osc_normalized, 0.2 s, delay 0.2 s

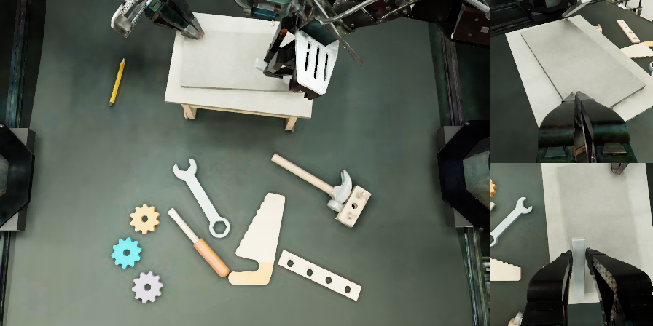R 134 -51 206, 4 55 -83, 98 -17 -6, 14. L 218 62 154, -50 -79 -37, -85 53 1, 0. Camera -113 -10 711, 20 -1 -98, -1 -100 1

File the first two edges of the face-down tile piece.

[0.009, 0.007, -0.070, -0.086, 0.012, -0.004, 1.00, 0.000, 0.000, 0.000, 0.000, 0.000, 0.000, 1.00]
